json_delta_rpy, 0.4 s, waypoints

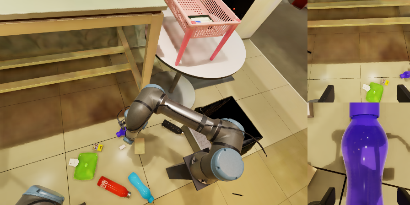R 501 -137 88, 1 0 -100, 97 24 0, 87. L 371 439 1053, 48 0 -88, -2 -100 -1, 88. Camera 86 -14 1394, 40 -29 -87, -34 -93 15

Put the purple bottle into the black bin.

{"right": {"position": {"x": -0.3, "y": -0.6, "z": -53.5}, "rotation": {"roll": -0.1, "pitch": 0.0, "yaw": -0.1}}}
